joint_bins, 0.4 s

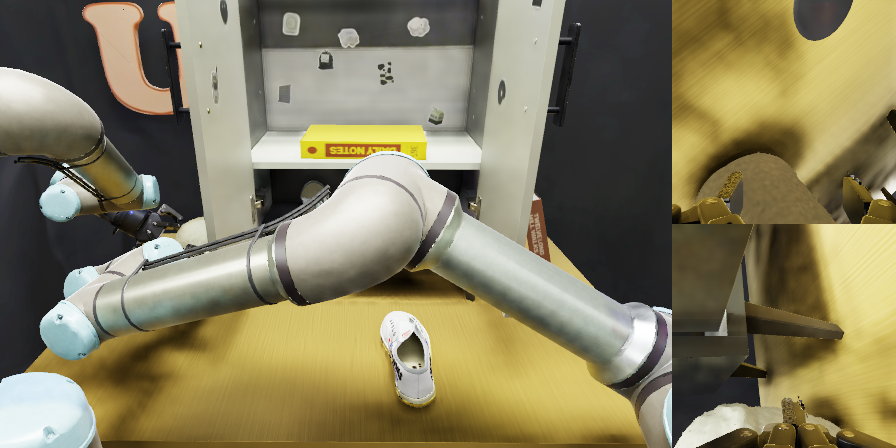R joints -12 -151 -49 -97 24 30, 527 326 95, 85 -37 -37, -34 15 -93, 0. L joints 103 -48 84 -122 -139 143, 682 449 76, 13 -75 -65, 75 -35 56, 69. Camera -361 7 591, 92 5 -40, 4 -100 -2

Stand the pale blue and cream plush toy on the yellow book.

127 126 131 129 128 126 0 127 127 131 126 128 127 205
